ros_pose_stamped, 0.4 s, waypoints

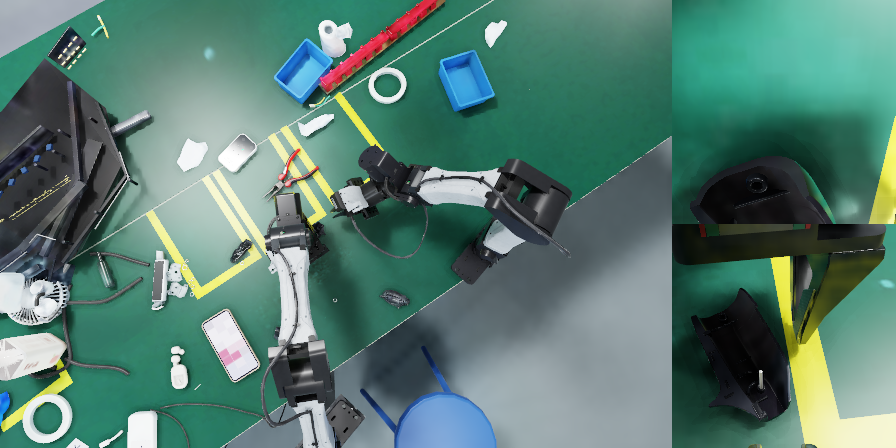R 341 -119 71, 35 76 -55, 92 -38 6, 12. L 353 -30 19, -4 -21 -98, 97 -24 1, 70. Camera 240 18 1025, 9 -12 -99, -75 -66 1
right_pose: {position: {x: 0.3410, y: -0.1191, z: 0.0708}, orientation: {x: -0.723, y: -0.502, z: -0.409, w: 0.242}}
right_gripper: {position: 0.0122}
left_pose: {position: {x: 0.3528, y: -0.0302, z: 0.0187}, orientation: {x: 0.784, y: 0.611, z: -0.082, w: 0.069}}
left_gripper: {position: 0.0696}

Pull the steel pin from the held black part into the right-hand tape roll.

right_pose: {position: {x: 0.3410, y: -0.1191, z: 0.0709}, orientation: {x: -0.723, y: -0.502, z: -0.409, w: 0.242}}
right_gripper: {position: 0.0109}
left_pose: {position: {x: 0.3539, y: -0.0285, z: 0.0147}, orientation: {x: 0.784, y: 0.612, z: -0.079, w: 0.060}}
left_gripper: {position: 0.0687}
